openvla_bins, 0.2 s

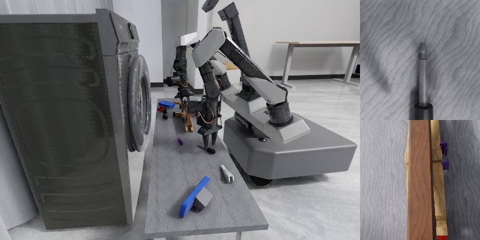R 38 -78 1215, 15 96 23, -99 15 1, 19. L 133 110 876, 1 93 36, 74 -25 62, 37. Camera 770, -1 -93 -37

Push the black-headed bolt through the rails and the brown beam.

128 128 128 128 128 128 0 128 134 130 128 128 128 111
